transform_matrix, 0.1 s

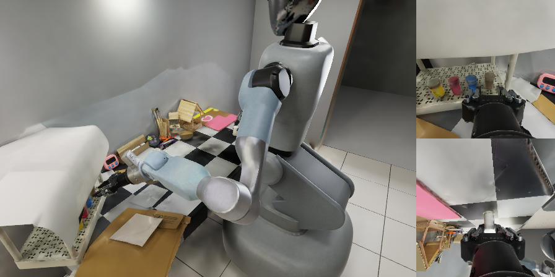R 316 -201 48, 14 85 -51, -98 17 1, 28. L 483 562 62, 74 45 -50, 52 -86 0, 43. Camera -272 865 731, 50 -68 -53, -81 -59 0
right matrix: -0.099 -0.985 0.143 0.316 -0.496 0.174 0.851 -0.201 -0.863 0.013 -0.505 0.048; gripper: 0.028
left matrix: 0.432 0.517 0.739 0.483 0.260 -0.856 0.447 0.562 0.864 -0.002 -0.504 0.062; gripper: 0.043

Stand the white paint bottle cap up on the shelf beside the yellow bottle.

right matrix: -0.212 -0.966 0.149 0.324 -0.438 0.231 0.869 -0.182 -0.874 0.119 -0.472 0.078; gripper: 0.014
left matrix: 0.430 0.463 0.775 0.459 0.256 -0.886 0.386 0.532 0.866 0.033 -0.500 0.078; gripper: 0.045
